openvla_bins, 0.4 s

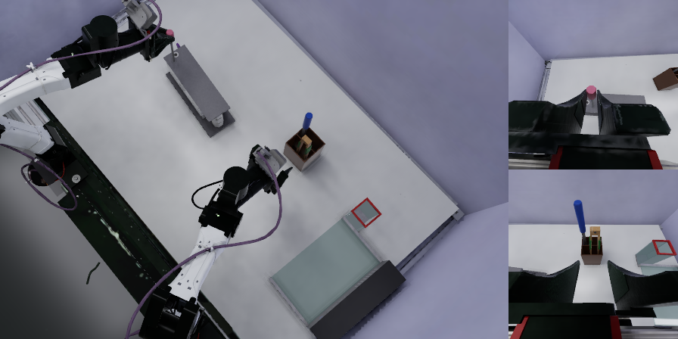R 69 -23 1189, 72 -58 38, 67 72 -17, 55. L -219 -343 1201, 78 -49 38, 59 78 -21, 19. Camera 1356, 0 -23 -97

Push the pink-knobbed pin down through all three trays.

128 128 128 128 128 128 164 128 130 135 128 128 128 0
